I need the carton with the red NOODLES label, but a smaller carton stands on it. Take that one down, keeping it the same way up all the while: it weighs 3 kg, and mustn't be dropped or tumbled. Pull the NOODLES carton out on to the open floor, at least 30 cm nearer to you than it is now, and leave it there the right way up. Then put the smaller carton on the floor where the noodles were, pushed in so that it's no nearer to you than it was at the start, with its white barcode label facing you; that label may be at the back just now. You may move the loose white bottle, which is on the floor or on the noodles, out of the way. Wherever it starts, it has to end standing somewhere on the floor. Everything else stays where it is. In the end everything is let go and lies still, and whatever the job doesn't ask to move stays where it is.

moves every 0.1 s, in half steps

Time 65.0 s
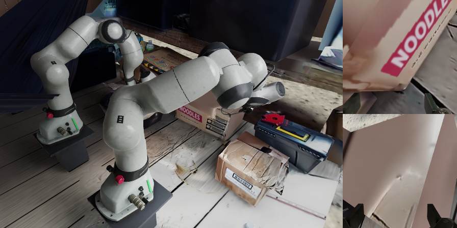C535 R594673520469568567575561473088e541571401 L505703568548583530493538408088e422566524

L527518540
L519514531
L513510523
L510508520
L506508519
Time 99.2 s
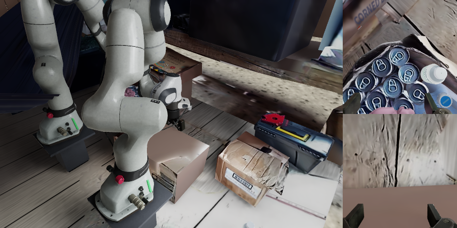C535 R504696485502600502576500435088e473532434 L453655570520598505503505400088e385517494

R437528425488500508500
R427528412487500509500
R420532400485500510500
R413528393484500509500
R405528381482500510500
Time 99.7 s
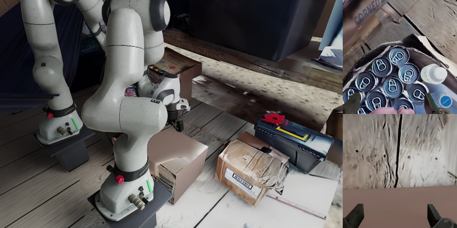C535 R501696483502600503577500436088e472532434 L453655570520598505503505400088e385517494

R413526387482500510500
R421528396484500509500
R431528407485500508500
R445528423487502506500
R457522436487502506500
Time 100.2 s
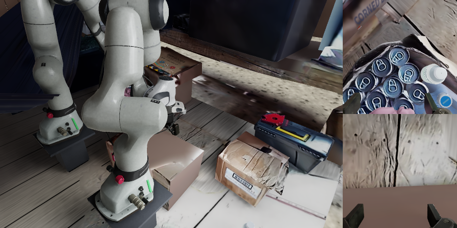C535 R495696476502600502577500436088e471530432 L453655570520598505503505400088e385517494

R475514460491502505500
R493508480493502504500
R511486498496502501500
R532462518500502500500
R541438522
R546420531
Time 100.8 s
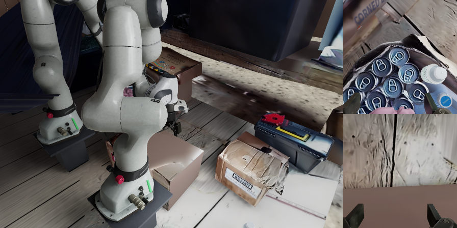C535 R498694476501600500577499436088e470528430 L453655570520598505503505400088e385517494

R535426530
R523438525
R513464518
R508486512
R508502509500502494500
